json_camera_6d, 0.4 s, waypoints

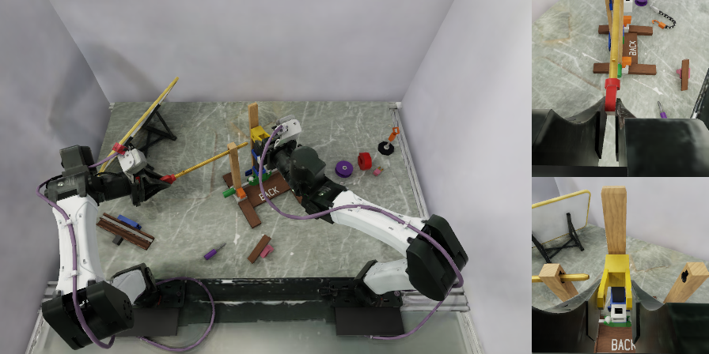R -4 -98 851, -49 -74 46, 87 -40 28, 30. L -256 12 813, 82 -25 51, 50 75 -44, 10. Camera 963, 1 -51 -86
{"right": {"position": [-0.004, -0.098, 0.851], "rotation": [0.020, -0.537, -0.843, 0.871, -0.405, 0.278], "gripper": 0.030}, "left": {"position": [-0.256, 0.012, 0.813], "rotation": [0.266, -0.616, -0.742, 0.499, 0.746, -0.440], "gripper": 0.010}}

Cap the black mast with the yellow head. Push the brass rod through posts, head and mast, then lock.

{"right": {"position": [0.001, -0.089, 0.850], "rotation": [0.029, -0.508, -0.861, 0.873, -0.407, 0.270], "gripper": 0.000}, "left": {"position": [-0.256, 0.012, 0.813], "rotation": [0.266, -0.615, -0.742, 0.499, 0.746, -0.440], "gripper": 0.000}}
